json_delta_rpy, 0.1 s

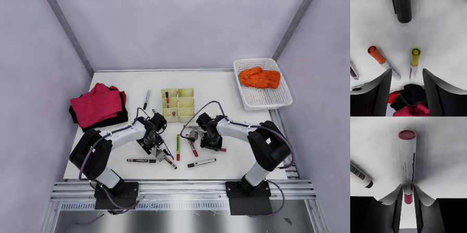R 204 -182 19, 0 -1 -100, 98 -19 0, 15. L 245 179 48, 13 5 -99, -68 73 -5, 48. Camera -160 16 970, 51 1 -86, 0 -100 -2

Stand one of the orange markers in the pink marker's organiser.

{"right": {"grip": 0.00}, "left": {"position": {"x": -0.1, "y": -1.1, "z": -5.8}, "rotation": {"roll": -0.1, "pitch": 0.0, "yaw": -0.2}}}
